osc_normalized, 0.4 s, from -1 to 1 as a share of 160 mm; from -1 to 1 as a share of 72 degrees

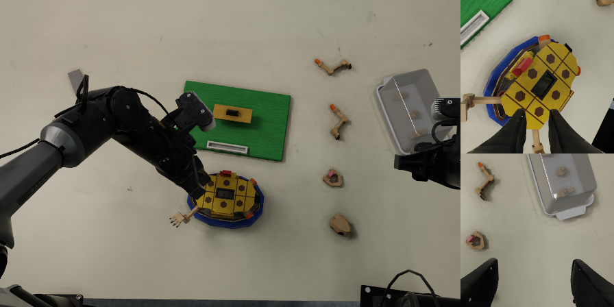R 228 -310 197, 40 -2 -92, -6 -100 -1, 59. L 225 53 132, -14 -47 -87, -79 -49 38, 19. Camera 7 -7 865, 33 1 -94, 0 -100 -1

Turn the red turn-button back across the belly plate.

[0.000, 0.000, 0.000, 0.000, 0.000, 0.000, -0.20, 0.070, -0.121, -0.016, 0.033, -0.196, -0.362, 0.60]
